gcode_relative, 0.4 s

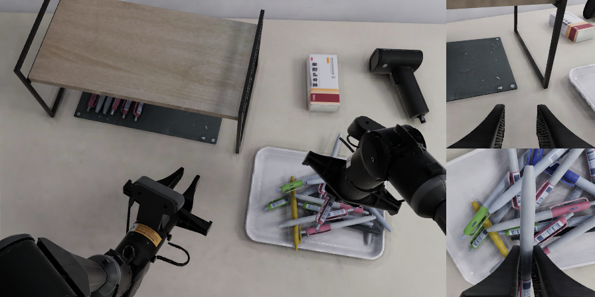R 312 -184 112, 6 11 -99, -45 -88 -12, 9. L 330 78 88, 85 -39 -36, -42 -91 1, 26. Camera 81 0 877, 37 2 -93, 5 -100 0

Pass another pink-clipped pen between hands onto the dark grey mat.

T1 G91 G1 X-8.9 Y23.5 Z6.4 A1.6 B-1.0 C-9.6 S0.0
T2 G91 G1 X-60.5 Y-88.4 Z20.8 A-0.1 B-0.5 C-10.1 S26.6
